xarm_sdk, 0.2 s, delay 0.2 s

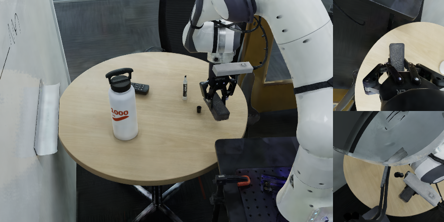R 463 160 86, -31 3 -95, -25 96 11, 47. Camera -588 398 1010, 74 -4 -67, -6 -100 -1
arm.set_servo_cartesian([463.2, 159.8, 86.2, 173.1, -17.0, -163.5])
arm.set_gripper_position(464)

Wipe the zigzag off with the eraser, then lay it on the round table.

arm.set_servo_cartesian([364.1, 247.2, 184.3, 158.4, -8.3, -154.2])
arm.set_gripper_position(74)
